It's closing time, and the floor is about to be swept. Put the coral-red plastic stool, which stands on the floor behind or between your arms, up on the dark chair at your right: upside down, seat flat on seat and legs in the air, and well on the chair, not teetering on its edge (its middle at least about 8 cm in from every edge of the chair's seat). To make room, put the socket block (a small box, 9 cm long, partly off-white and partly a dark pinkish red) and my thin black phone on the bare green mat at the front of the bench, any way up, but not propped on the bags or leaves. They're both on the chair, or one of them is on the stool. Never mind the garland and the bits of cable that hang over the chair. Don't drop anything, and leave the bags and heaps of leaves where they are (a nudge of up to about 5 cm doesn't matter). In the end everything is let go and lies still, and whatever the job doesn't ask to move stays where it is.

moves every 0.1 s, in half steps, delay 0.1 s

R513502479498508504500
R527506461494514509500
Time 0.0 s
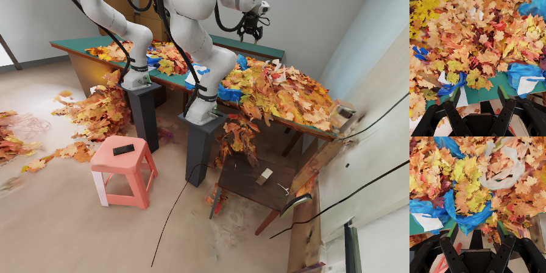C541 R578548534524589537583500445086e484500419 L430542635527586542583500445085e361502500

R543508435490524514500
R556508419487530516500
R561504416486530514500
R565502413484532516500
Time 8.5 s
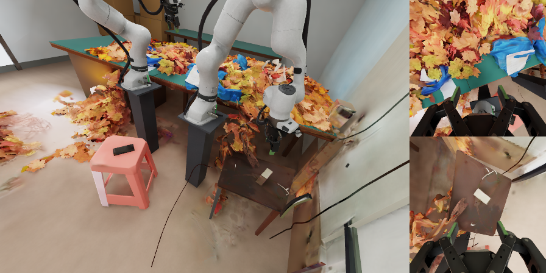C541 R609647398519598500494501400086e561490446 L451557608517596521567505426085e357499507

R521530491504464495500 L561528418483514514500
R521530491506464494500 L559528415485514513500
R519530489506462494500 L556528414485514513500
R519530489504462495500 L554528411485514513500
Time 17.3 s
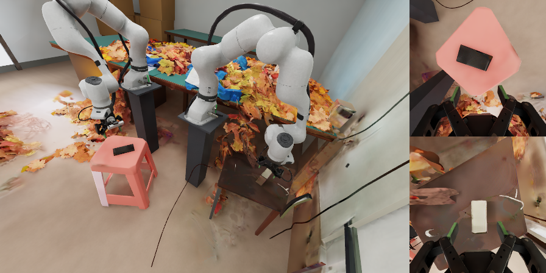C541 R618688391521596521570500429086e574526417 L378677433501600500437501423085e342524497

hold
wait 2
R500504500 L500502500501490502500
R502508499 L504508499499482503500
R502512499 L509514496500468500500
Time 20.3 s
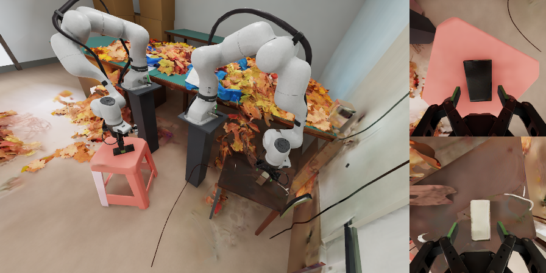C541 R618697391519596521570502428086e576533415 L389702429499600500545500410085e340552490

R514526493 L509528499501494497500
R514524493 L509520499501494497500
R514522493 L507514500501494497500
R514522493 L504508499502494499500
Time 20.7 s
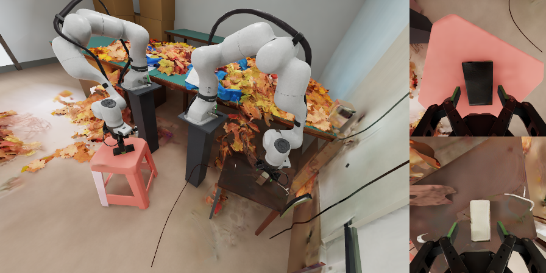C541 R618697391519596521570502428086e576534415 L389704429500600500544500410085e340555490

R514522493 L504506499502494499500
R511520495 L506506501502492499500
R507516496 L508506502501492497500
R504508495 L508506502501494497500
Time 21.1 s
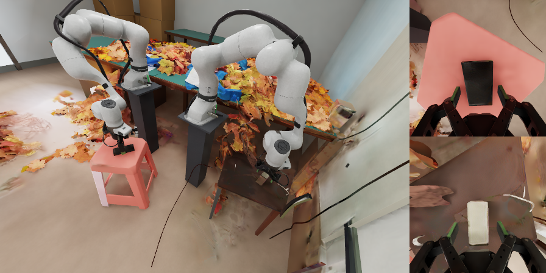C541 R619700390520596520570501428086e576536414 L389705429499600500546500411085e340556490

R502502496 L506504501
R501496497 L504502499
R500494500
R499494503
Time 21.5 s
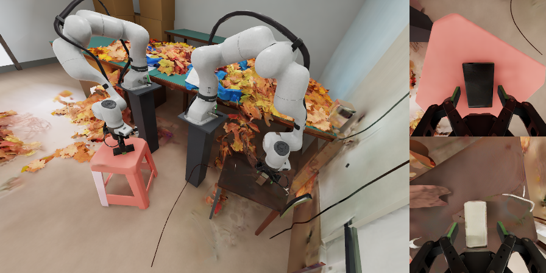C541 R620701389521596520569500428086e576537414 L389705429500600500547500412085e340556490

R498496504
R498496504
R497496502
R497496502
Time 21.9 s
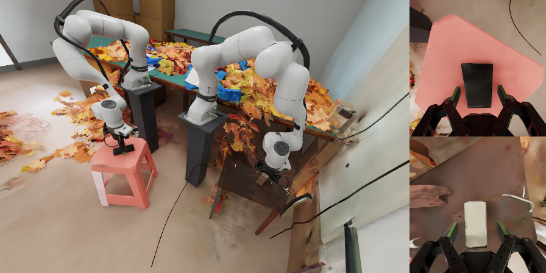C541 R620700390521596520569500428086e576537414 L390705429501600500547500412085e340556490

R497496502
R497496502
R497496502
R497496502
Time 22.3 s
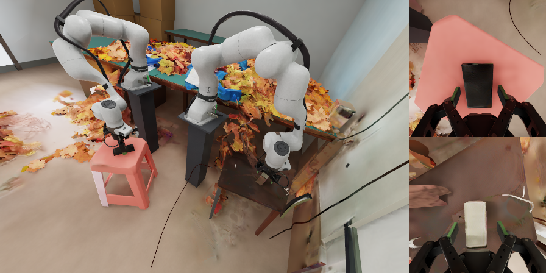C541 R620700390521596520570500428086e576537414 L390705429501600500547500412085e340556490

R497496502
R497496502500502500460 L497498499501500502460
R497496502500502500460 L497498499501500502460
R497496502500502500460 L497498499501500502460
R498496501500502500460 L498498501499500503460
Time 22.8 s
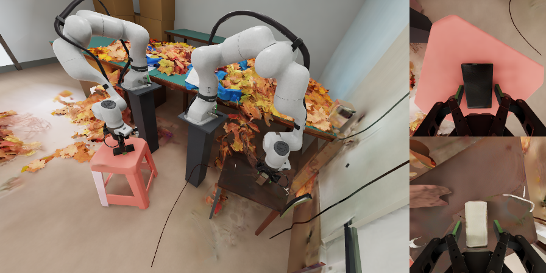C541 R619700390521596521569501428063e576537414 L390705429501600500547500412066e340556490

R501496502500502500460 L498498501499500503460
R503498501500502500460 L498498501499500503460
R503500501500502500460 L498498501499500503460
R502500499500502500460
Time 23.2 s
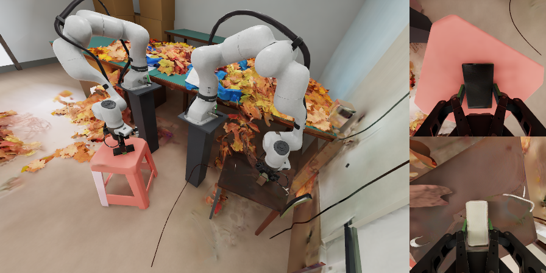C541 R619700390520596521569501428042e576536414 L390705429501600500547500412066e340556490

R502500499500502500460
R502500499500502500460
hold
hold
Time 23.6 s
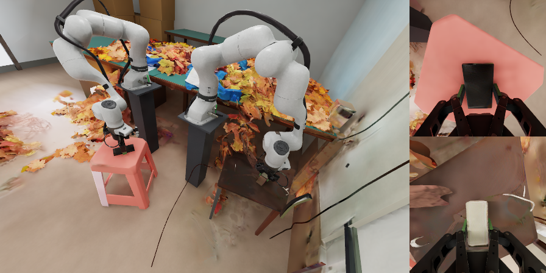C541 R619700390521596521569501428042e576536414 L390705429500600500548500412066e341556489

hold
hold
R502474499 L497474502
R502450499 L497448502
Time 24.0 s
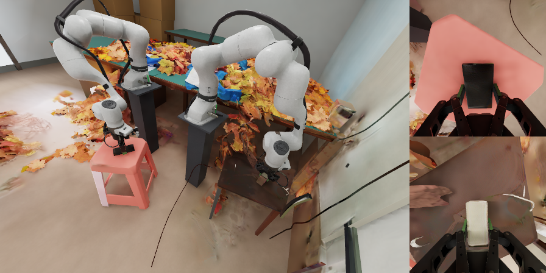C541 R619700390521596520569501428042e576535414 L390705429500600500547500412066e341554489

R501404502 L498402501
R498368504 L501364502
R494340509 L508336512502498496490
R490326514 L509324525502496496490
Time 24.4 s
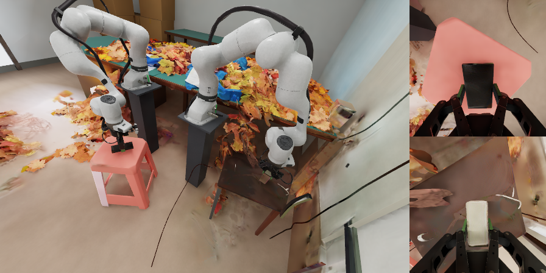C541 R621686388523596519567498426042e573524418 L390692426499600498547499411066e340545491

R486322522503496505490 L523328549505488497490
R483324528502496506490 L536336568505480497490
R483326536501496509490 L553352587506472498490
R485330539501498509490 L566366598506468498490
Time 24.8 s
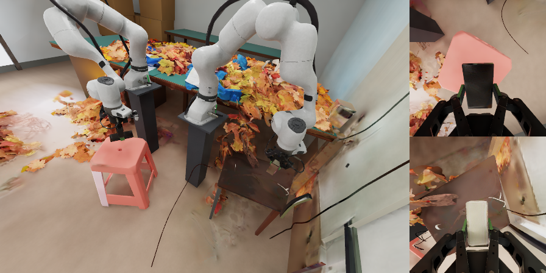C541 R622658389523596518568498426042e566503430 L397667432499600498553499415066e340525499

R488330544499500510490 L573378605506464498490e508396567
R490332546499500510490 L577384607504462499490e511402567
R492334549497502509490 L577388605503460498490
R494334552495502511490 L576390603503460498490
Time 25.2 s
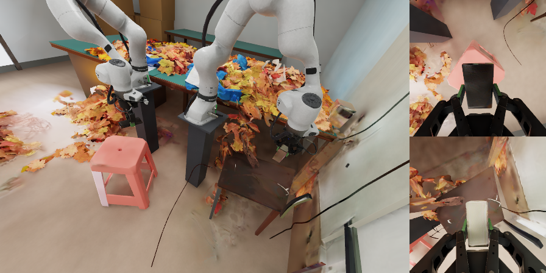C541 R624637393520597517567499426042e557490441 L410652444499600499565499424066e342513505

R495336554495502511490 L574390600503460498490
R497336553495504511490 L573390598503460498490
R497338550495504511490 L573392595502460499490
R497338545493504512490 L572396594502462499490
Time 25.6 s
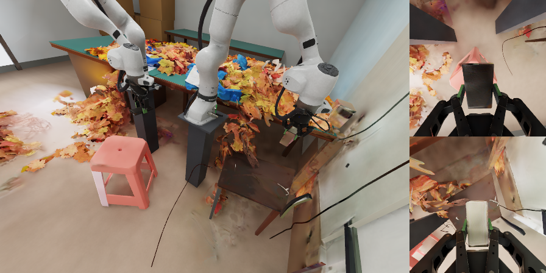C541 R626613400516598514566500425042e542480452 L424637458500600499578500437066e346502513

R497344545493504512490 L568402591502464499490
R498348544492506510490 L567408590503466498490
R502368542492504510490 L561420580504472495490
R506384537492504510490 L555428571504476495490
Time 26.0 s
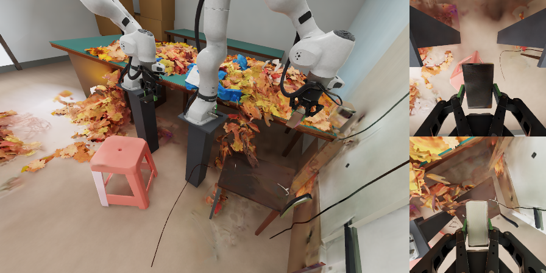C541 R626591409513598512565500424042e528476459 L435624472497600498587502450066e349495520

R511398534491504511490 L551434565504480492490
R509432518492502510490 L536448543505486489490
R512436521492502510490 L537450545505488489490
R514434524492502510490 L542446551507490488490
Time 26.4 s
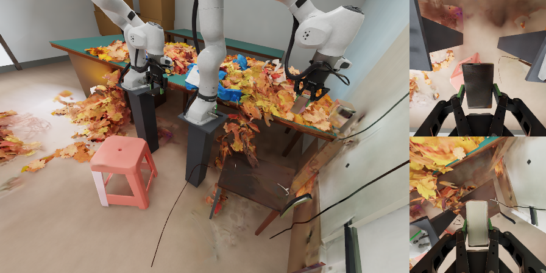C541 R627579416511599510564500423042e520475463 L440619480495600498590504457066e349493523

R518422534491502511490 L551440565507490488490
R516436523491502508490 L541448550506492487490
R517436529491502508490 L542450556504496488490
R516436535489502509490 L542450563504498488490
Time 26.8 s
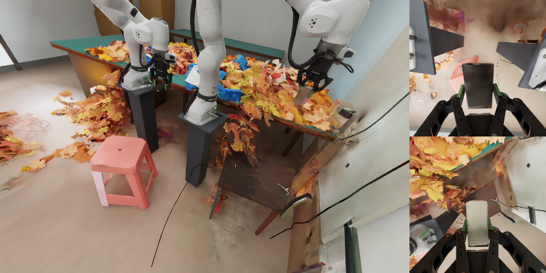C541 R629571423509599508564501423042e518474465 L446615488495600498592503461066e348494523

R519432543491502511490 L549446573505498489490e459534496
R522432550488502511490 L552446581505498489490e463532491
R524434554488502511490 L553448587505500489490
R524438554488502511490 L553450590505502489490
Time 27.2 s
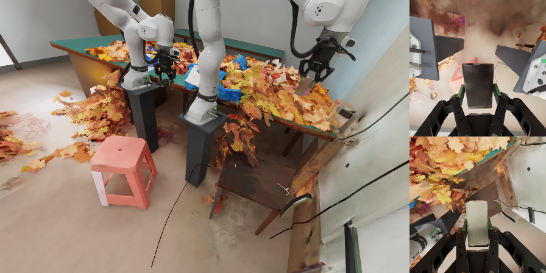C541 R632563433506600506564501423042e516474467 L451611499496600498592503461066e348494523

R525444555489500509490 L550454592506504491490
R526450557489500509490 L548456593506504491490
R526454557489500509490 L546458590506506491490
R527458559489502509490 L542460592504506492490
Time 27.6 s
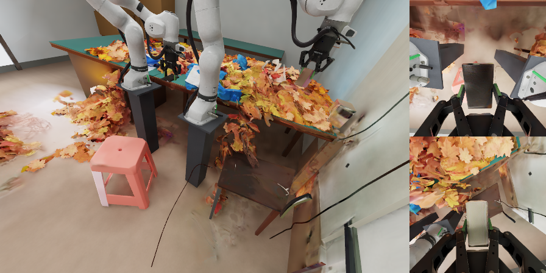C541 R634557445503600504565501424042e516474468 L457608512497600498591502459066e350494520

R528462560488502511490 L542462595504506492490e499516474
R530466559488502511490 L539464594504506492490e503514472
R531470561488500511490 L536464596506506491490
R532474563488500508490 L531464600506504491490
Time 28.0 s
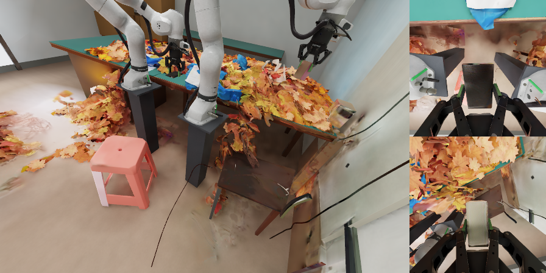C541 R636553457500600502565501424042e517474469 L462606526497600497590502456066e354493517

R532474563488500508490 L527464598507504493490
R529476565488500508490 L522468601507502493490
R527476566488498508490 L519470600507502493490
R526476564488498508490 L516472600504502492490
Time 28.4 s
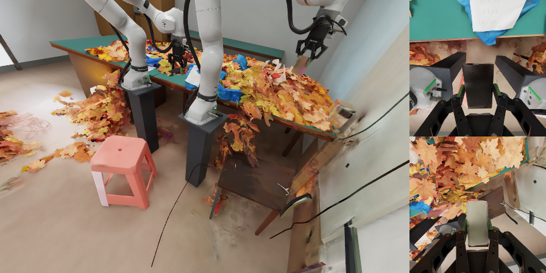C541 R638551470498600500566501425042e519474470 L464605540497600498589502455066e359492515

R523478567488498508490 L512476600504500492490
R520480569490498507490 L509478603506498491490e519500482
R518480567490498507490 L507480601507498493490e524500482
R514482568490498507490 L501482603507498493490
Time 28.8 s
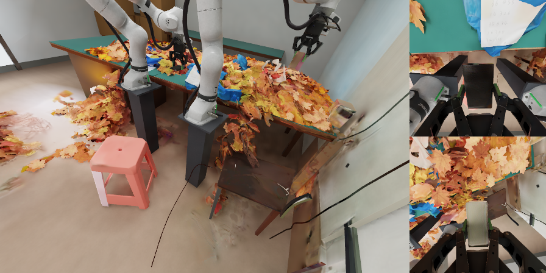C541 R638549484496600498568501427042e521475471 L463604554497600497589501455066e364491513

R512482569490496507490 L500482604507498493490
R511484570489496505490 L496484602507496493490
R506486570491496504490 L494486603506496494490
R504488570491496504490 L492488604507496496490
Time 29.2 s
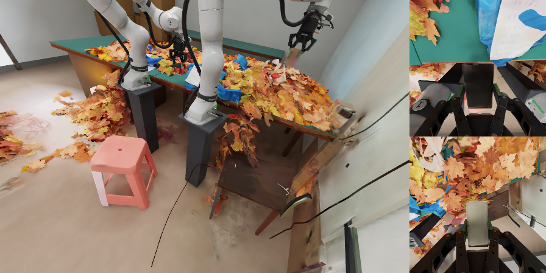C541 R636548497494600496571502429042e523475472 L461605568498600497590501456066e370489512

R502488568491496504490 L493488601507496496490
R498488569491494504490 L496504599507496496490
R496490573491494504490 L501518595507496496490
R494490569492494503490 L502526590507496496490e572466546
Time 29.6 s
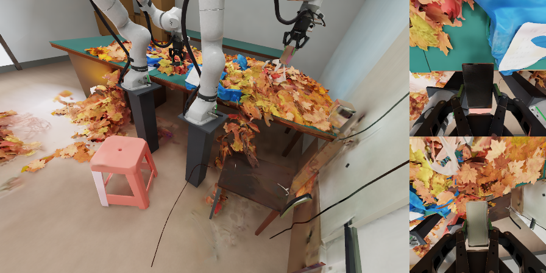C541 R632548509493600495574502433042e524475474 L458607582498600498591501458066e379485516

R492492570491494501490 L509544574505498497490e581460566
R489494570491494501490 L514558560505498497490
R488494568494494502490 L521568549506500498490
R485496570494494502490 L526574538
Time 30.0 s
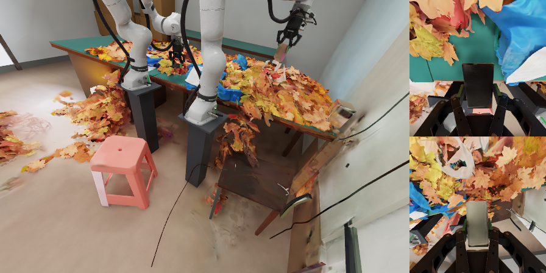C541 R627549522493599493577501436042e524475475 L457616591499600498591500460066e391479527

R484496573494492502490 L528578534
R485496570494494502490 L532574529
R481496573494492502490 L534560525
R480496571496492501490 L539546522501496494490
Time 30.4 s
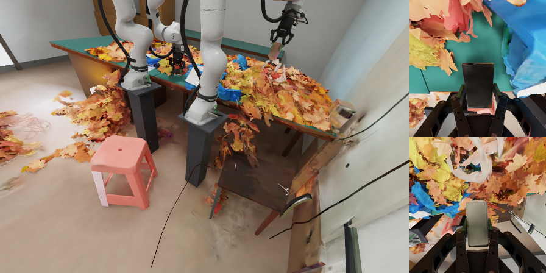C541 R622550533493599492580501441042e524475476 L456629594497600499590502457066e402476543

R481496566496492501490 L541532521503494493490
R493492548 L539514519504494495490
R498492540496498501490 L536506517506494494490
R501492533498498501490 L533500517507494496490
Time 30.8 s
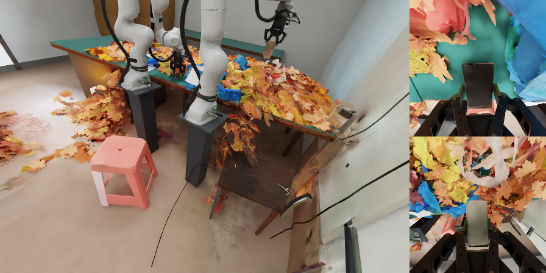C541 R616550542493599491583501445042e524475478 L457635594498600496590500457066e408476557

R501494533 L528496517509496496490
R501494531498498501490 L526496517509496496490
R503492529 L524494518509494496490
R505492526 L524492518509494496490
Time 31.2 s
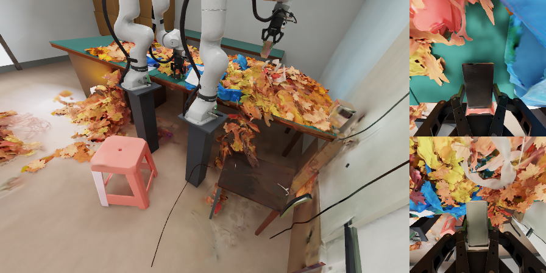C541 R613551546493599490585501447042e524475478 L458637594498600496590500457066e409477562

R507492524498500501490 L524492518509494496490
R508492523 L524490518509496496490
R508492523498500501490 L522490519509496496490
R509490521 L522490519508496494490
